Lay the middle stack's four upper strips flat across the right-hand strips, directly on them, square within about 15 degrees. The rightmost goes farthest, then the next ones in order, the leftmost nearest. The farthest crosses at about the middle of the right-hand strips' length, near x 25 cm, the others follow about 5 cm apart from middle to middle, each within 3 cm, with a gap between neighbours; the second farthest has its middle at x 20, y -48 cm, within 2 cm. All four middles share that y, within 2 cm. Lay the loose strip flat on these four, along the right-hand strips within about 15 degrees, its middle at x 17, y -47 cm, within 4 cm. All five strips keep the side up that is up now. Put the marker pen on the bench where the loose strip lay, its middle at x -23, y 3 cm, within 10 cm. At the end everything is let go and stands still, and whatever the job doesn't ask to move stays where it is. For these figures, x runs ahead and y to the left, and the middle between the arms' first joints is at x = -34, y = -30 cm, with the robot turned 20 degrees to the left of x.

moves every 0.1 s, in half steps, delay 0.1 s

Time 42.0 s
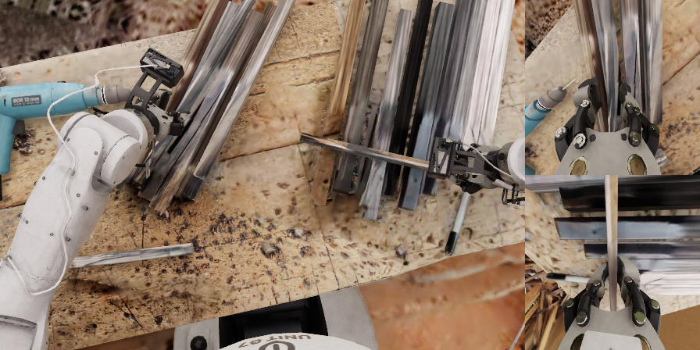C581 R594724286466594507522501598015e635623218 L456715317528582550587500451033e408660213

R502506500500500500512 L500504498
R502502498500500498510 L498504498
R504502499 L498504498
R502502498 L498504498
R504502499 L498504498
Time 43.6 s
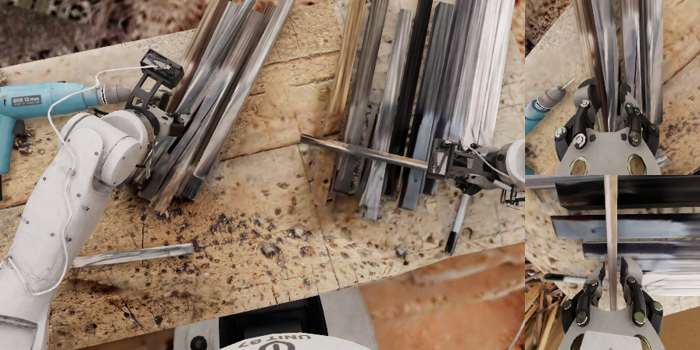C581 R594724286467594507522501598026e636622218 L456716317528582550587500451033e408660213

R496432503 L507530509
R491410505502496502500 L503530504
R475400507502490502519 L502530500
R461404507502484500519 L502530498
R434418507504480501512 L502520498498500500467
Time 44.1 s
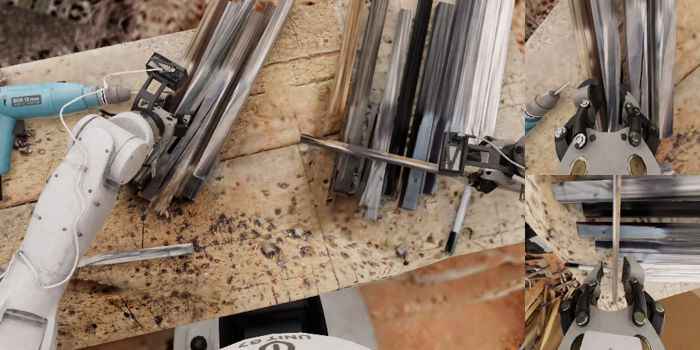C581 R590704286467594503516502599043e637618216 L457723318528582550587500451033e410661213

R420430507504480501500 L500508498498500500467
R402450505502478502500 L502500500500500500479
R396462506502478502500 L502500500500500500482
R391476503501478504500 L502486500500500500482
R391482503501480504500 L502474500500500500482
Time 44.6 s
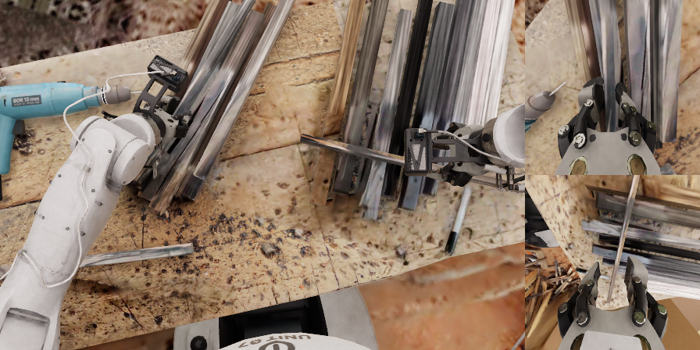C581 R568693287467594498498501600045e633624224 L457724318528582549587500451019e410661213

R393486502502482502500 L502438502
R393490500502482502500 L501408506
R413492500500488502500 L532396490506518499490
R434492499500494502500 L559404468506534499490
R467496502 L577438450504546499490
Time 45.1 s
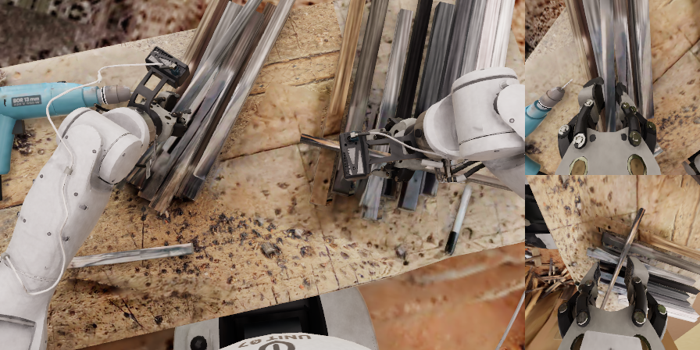C581 R546691287466594495488501599045e625632237 L463707313534583545581499441019e407659214

R488498498 L580462446504552501490e501498504
Re503480506 L581482440502554500490e507502507
Re503476508 L587488441503554496490
L585494439502556498490
L587492441502556498490
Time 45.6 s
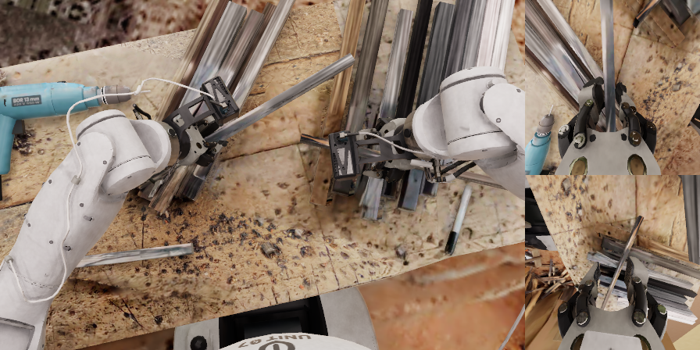C581 R544691287466594495487501599045e624630239 L483704296551582524543500410019e408658216

L589490441502552498490
L587494441500546500490
Re501484506 L569494453500528500490
Re501482506 L551494467502512498490
L526494483
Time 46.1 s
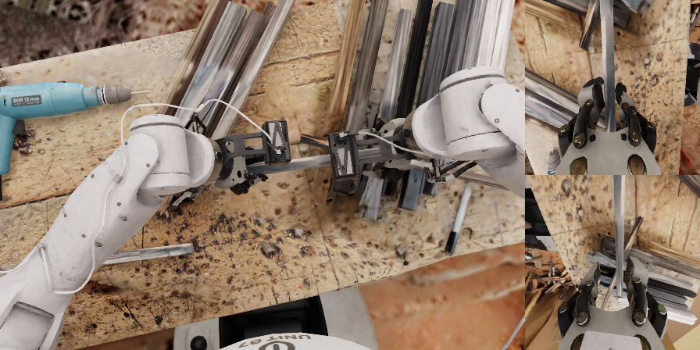C581 R544691287466594495487501599045e624629239 L500704284556583508513500401019e412659220

L513494490e497496506
L506494499e495492507
L504492503
L504492503
L502492502
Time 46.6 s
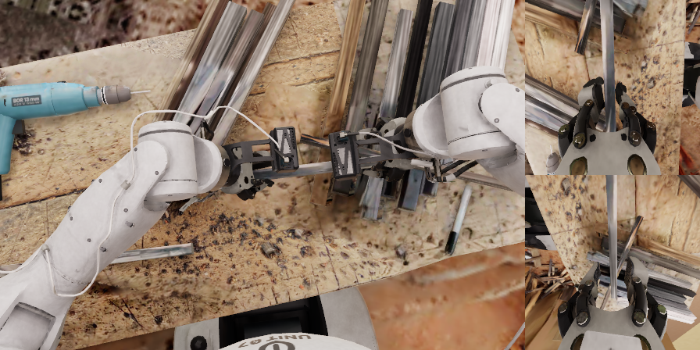C581 R544691287466594495487500599045e625628240 L502704282556582507512500401019e413659221

L502494502
L504494503
L504492503
L504492503
L504494503
L504494503
L504494503
L504494503
L504494503
L502494500
L502496500
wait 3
R482514500
R466528497
R457546490
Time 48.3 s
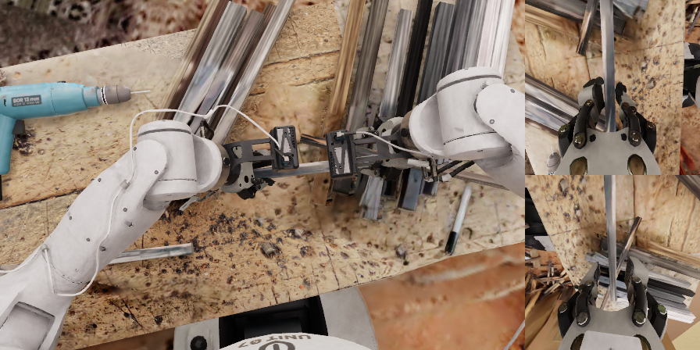C581 R541693287466594496487500599045e623630241 L502703282557582507512500401019e412658221

R461558491
R473552492
R485540494 Le491488507
R494520497498500500460 Le491488507
R499508496498500500460
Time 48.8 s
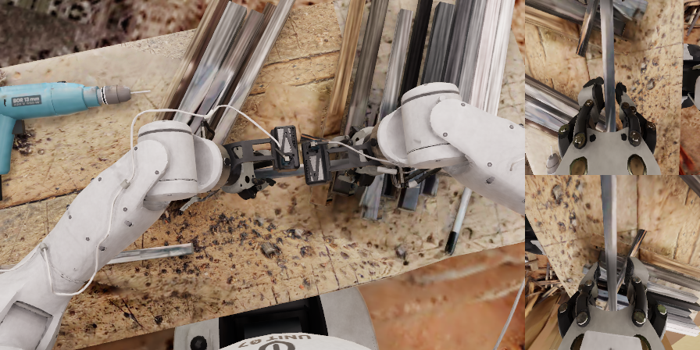C581 R536703286466594495487500599032e619634244 L502703282557582507512500401019e412657221

R500502498500500500468
R500502498500500500482
R500502500500500500482
R500500500500500500482
L500500500500500500525
L500500500500500500525
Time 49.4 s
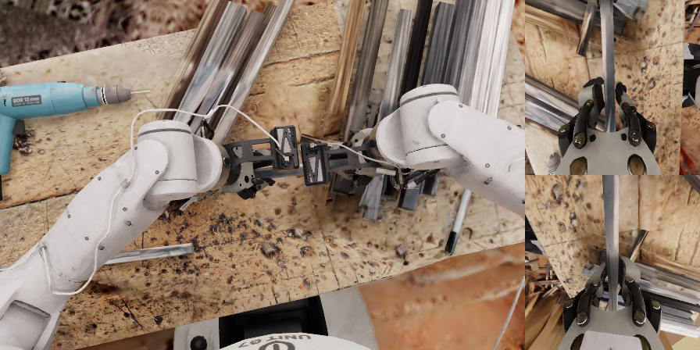C581 R536703286466594495487500599019e619635244 L502703282557582507512500401021e411657222

L498500500500500500521
L498502500500500500505
hold
L498504500
L498504500
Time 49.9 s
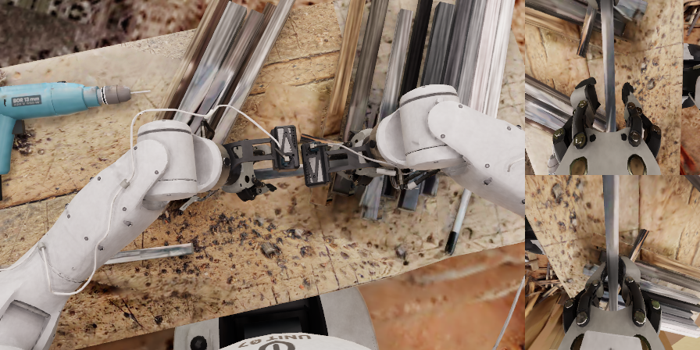C581 R536703286466594495487500599019e619635243 L503703282557582507512500401042e410656222

L492482499
L486462498
R514500504 L457450518500494502500
R529502506 L433450533500488502500
R567504515500506500490 L425480548502468502500
R594504523500510500490 L431508549502452502500
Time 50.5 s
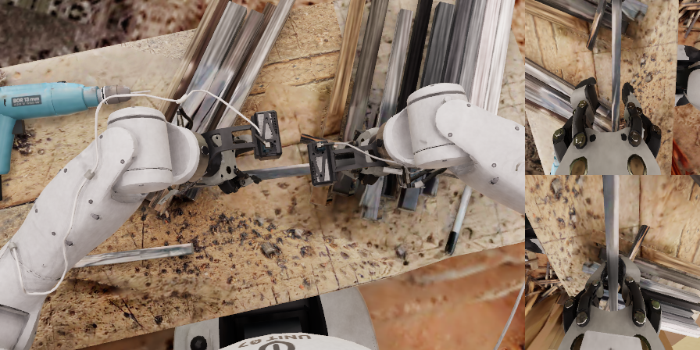C581 R541703287465594495487500599019e622633240 L492692288556582514523501403042e405653221

R621506528500518498490 L439528536498448500500e475504462
R629506528500524498490 L441528534498446500500e483508463
R633510528498528498490 L441532534498448502500
R631510528498528498490 L445534535498448500500
R631518528500526498490 L447538533498448500500
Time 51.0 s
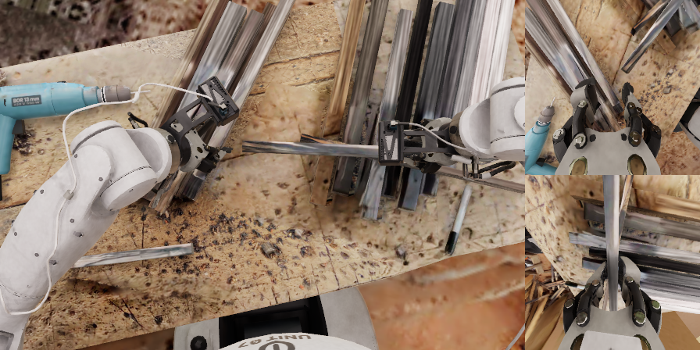C581 R572705293465594502507501600019e631626229 L477698300543582539567500425042e402655213

R631526528500526498490 L447542531498448500500
R608556521498520498490 L454558528498452500500
R585578515500514500490 L456570526498456500500
R542578500498506500490 L472568512496474499500
R515566492 L488560500496492499500
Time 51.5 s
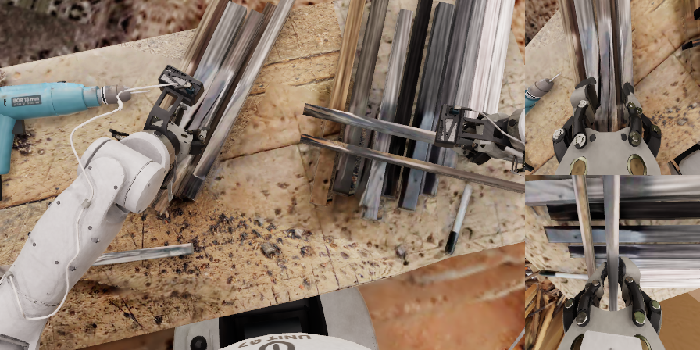C581 R596718299467594508522500598019e633625225 L465711308525581552590500456042e405659209

R497542496 L497538496
R499528496 L499520492
R502514498498500500514 L501508496
R500506498498500500512 L501506496
R500502498500500500510 L501506496
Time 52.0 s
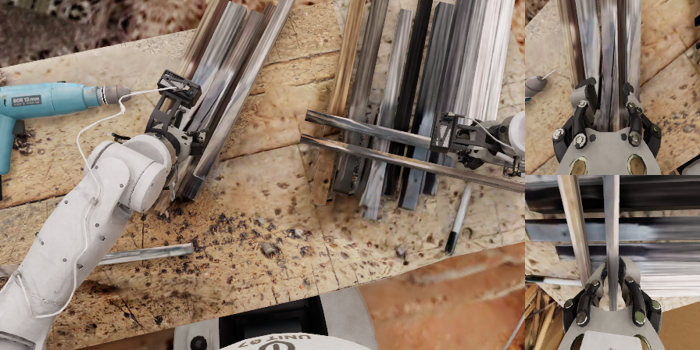C581 R596724298467594507522500598028e632628226 L465714308525581552590500457042e406660208

L501506496
R503504496 L501506496
R504504497 L501506496
R504504497 L499506496
R504504497 L499506496
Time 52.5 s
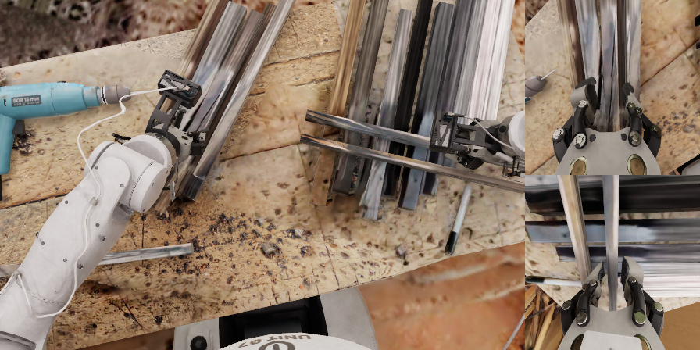C581 R595724299466594508522500598030e632628226 L465715308525582552590500457042e406661208

R504504497 L500504498e507506495
R504504497
R503504496
R503504496
hold
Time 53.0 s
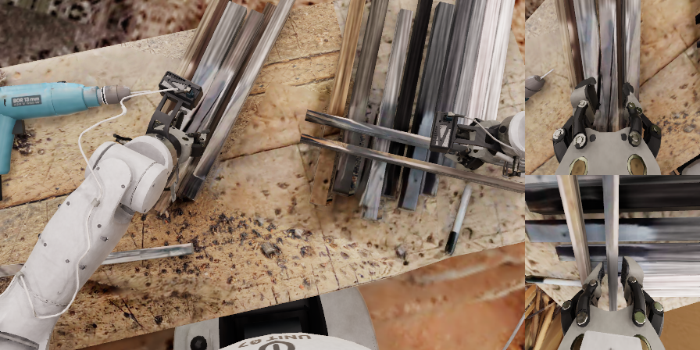C581 R596724298466594507522500598030e632628226 L465715307525582552590500457042e407661208

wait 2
L498504500
L498510498
L498514498
L498512498
L500512498
L502512498
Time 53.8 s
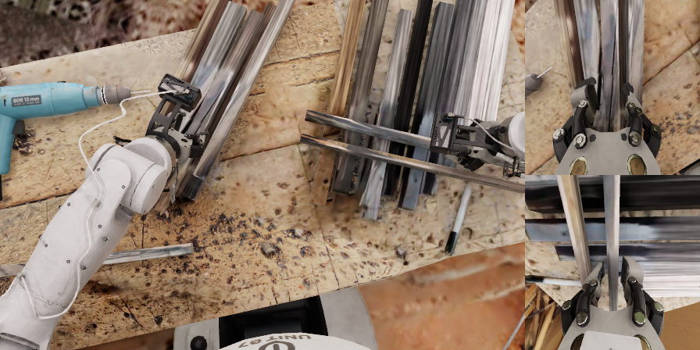C581 R596724298467594507522500598030e632628226 L464718307525582552590500457042e407662207

L502514498
L502512498
L502512498
L502514498
L502514498
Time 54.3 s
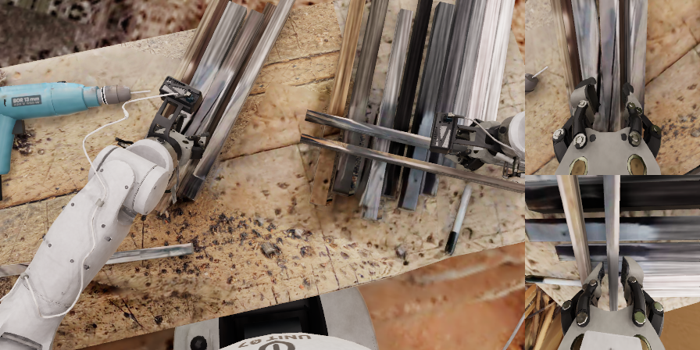C581 R596724298467594507522500598030e632628226 L464721307525582552590500457042e408662207

L500512498
L502512498
L502514498
L502514498
L500510500
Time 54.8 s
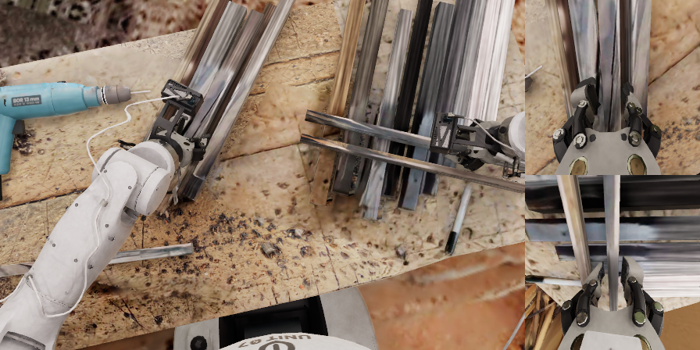C581 R596724298467594507522500598030e632628226 L464724307525582552590500457042e408663207

L502506500
hold
hold
hold
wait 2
R500480500 L500500500500500500460
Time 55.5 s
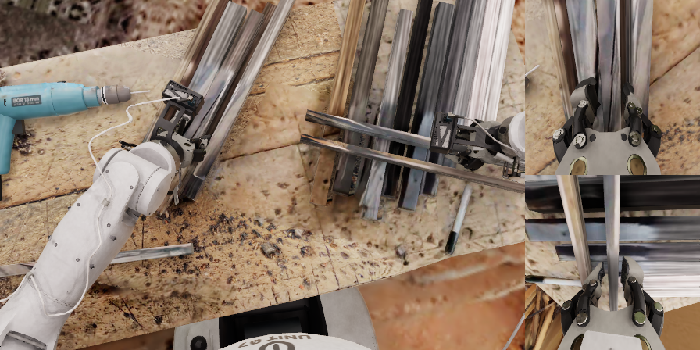C581 R596724298467594507522500598030e632627226 L464725307525582552590500457042e409663207

R500460500 L500498500500500500460
R494426503502498502500 L498498500500500500468
R489402507502496502500 L498500500500500500468
R471396504504490501530 L498490502500498500468
R454400500504484501530 L496480501500494500490
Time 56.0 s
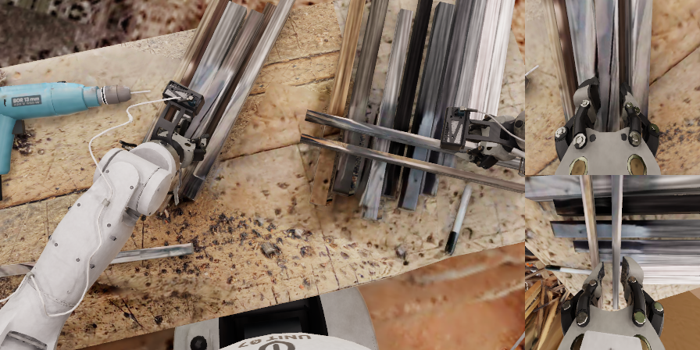C581 R594708297467594505519501598040e634623223 L464724307525582551590499457033e408663207

R428418492502480502519 L496456503
R415432490504480501500 L497436506
R397452484504480503500 L519410496504514501490
R394464482502480502500 L538394487504526501490
R392478479502478502500 L556418477506544499490
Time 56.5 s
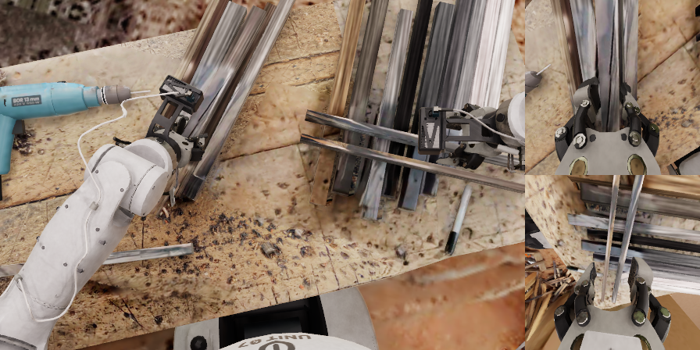C581 R574693293466594500503501600059e633622227 L468710303528583548587499451033e406660208

R390484479502478502500 L562448472506556499490
R390490475500480502500 L563476464502558500490
R390490477500482502500 L565480464502558500490e509496523
R412492480500488500500 L565488464502556500490e515498526
R431492485502494500500 L570492463500556498490
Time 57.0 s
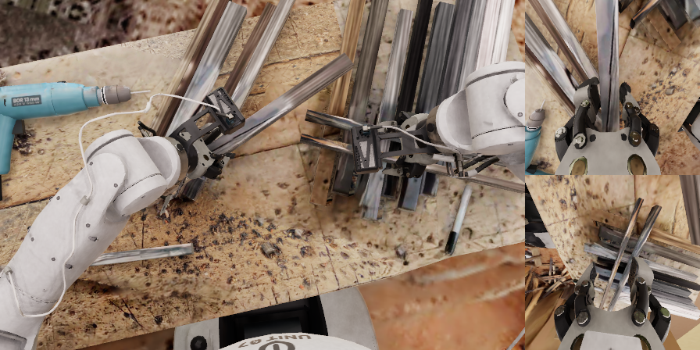C581 R549691288467594495488501599059e627627236 L485704293549583528550500413033e405657214

R463494491 L570494461502558498490
R486496496 L572494461502558498490
L565494466500538498490
L554492473502518498490
L530494486502508500490
